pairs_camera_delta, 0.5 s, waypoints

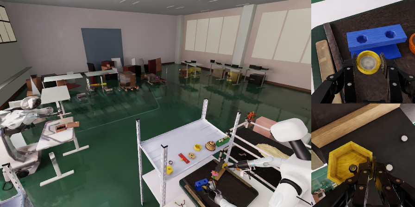R 750 694 1623, -77 37 52, -62 -20 -76, 4. L 461 792 1412, -18 13 98, 98 -3 19, 37. Camera 1421, 0 -91 -42

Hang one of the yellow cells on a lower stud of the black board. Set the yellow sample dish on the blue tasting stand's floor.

R: position x=+0 y=+0 z=+0 rotation rx=+0.1 ry=+0.0 rz=-0.1 grip=-4 | L: position x=+53 y=+50 z=+61 rotation rx=-0.3 ry=+1.0 rz=-2.3 grip=-37
